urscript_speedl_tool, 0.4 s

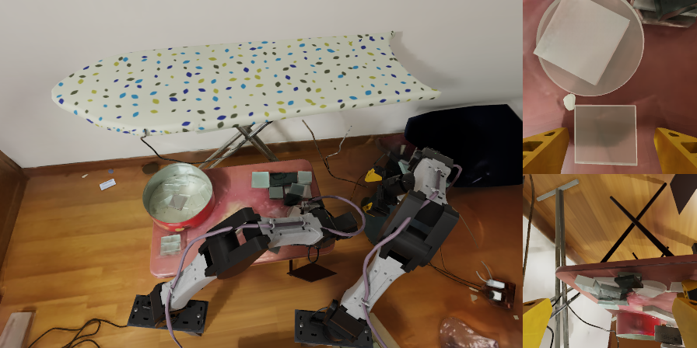R 362 754 451, -45 86 25, -23 17 -96, 94. L 170 852 350, -3 91 41, 100 1 4, 65. Camera 868, 2 82 57, 100 -2 0

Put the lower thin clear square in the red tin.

speedl(in_tool([0.000, 0.000, 0.000, 0.00, 0.00, 0.00]), a=5) # right
rq_move(0) # right
speedl(in_tool([0.000, 0.003, 0.003, 0.01, 0.00, 0.00]), a=5) # left
rq_move(78) # left
